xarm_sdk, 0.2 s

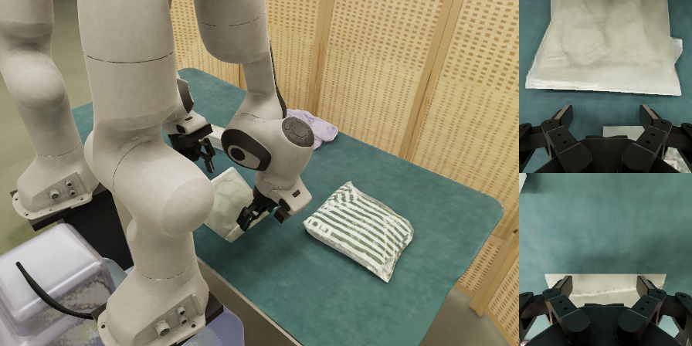R 281 -202 22, -1 34 -94, -100 -5 -1, 85. L 268 28 25, 4 -31 -95, -100 -7 -2, 85. Camera -196 -708 721, 54 56 -62, 72 -69 0
right.set_servo_cartesian([280.6, -202.2, 22.5, -179.7, 19.8, -87.0])
right.set_gripper_position(847)
left.set_servo_cartesian([268.0, 27.9, 24.6, -178.6, -18.2, -86.5])
left.set_gripper_position(848)

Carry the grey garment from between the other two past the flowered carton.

right.set_servo_cartesian([286.9, -198.6, 16.4, -179.9, 20.0, -86.5])
right.set_gripper_position(850)
left.set_servo_cartesian([268.3, 25.0, 24.5, -177.9, -18.1, -86.9])
left.set_gripper_position(849)
